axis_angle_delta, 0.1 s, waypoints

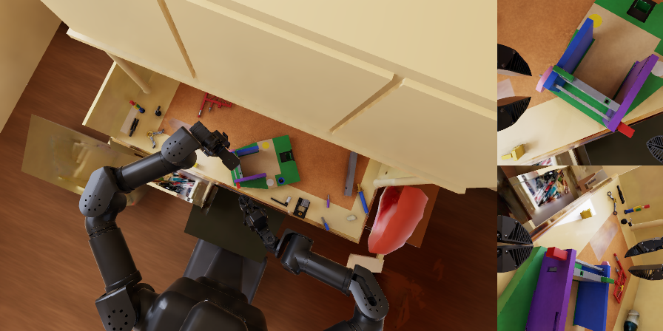R 385 58 84, 45 71 -54, 81 -58 -9, 0. L 542 209 151, 7 -11 -99, -91 39 -11, 26. Camera 413 46 1126, 11 4 -99, 38 -93 0

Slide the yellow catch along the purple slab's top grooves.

right position: -0.1 0.0 -0.1; rotation: -0.40 0.48 0.78 0.2
left position: -0.7 0.4 -0.4; rotation: -0.27 -0.06 0.96 4.7; gripper: 2.6
